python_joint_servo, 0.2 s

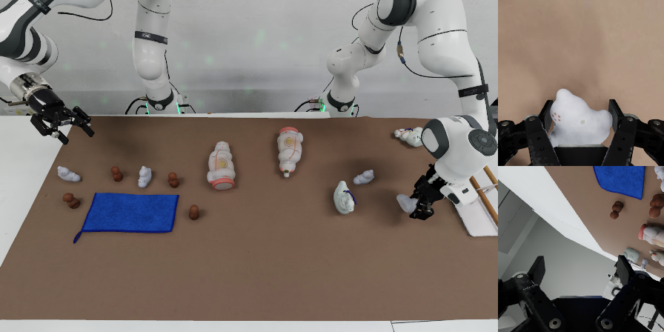R joints -76 -22 33 -139 76 94 24, 482 -510 261, 57 69 -44, -80 35 -50, 84. L joints 16 17 -12 -113 4 130 -64, 592 532 39, -1 0 -100, 95 -32 -1, 66. Camera 1036 -40 875, -59 2 -80, 1 100 2
right.servo_j([-1.330, -0.380, 0.579, -2.433, 1.330, 1.648, 0.422])
right.gripper.move(0.084)
left.servo_j([0.278, 0.294, -0.216, -1.980, 0.078, 2.271, -1.117])
left.gripper.move(0.066)

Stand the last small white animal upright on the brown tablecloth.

right.gripper.move(0.085)
left.servo_j([0.264, 0.290, -0.237, -1.992, 0.087, 2.286, -1.066])
left.gripper.move(0.026)
